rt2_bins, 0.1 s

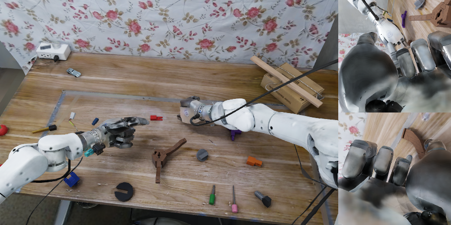R 677 -92 30, 50 -10 -86, -20 -98 0, 36, tips 29 -136 246, 29 -181 246, 29 -143 144, 51 -138 138, 63 -148 117. L 515 70 186, 5 -100 8, 57 -3 -82, 29, tips -43 150 229, -42 188 229, -14 157 133, 6 159 130, 23 168 117. Camera 36 -36 891, 60 4 -80, 6 -100 0

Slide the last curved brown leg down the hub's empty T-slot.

0 131 128 124 127 129 127 171 128 128 128 128 128 128 128 128 128 128 128 128 128 128 128 128 128 128 128 128 128 169 128 128 128 128 128 128 128 128 128 128 128 128 128 128 128
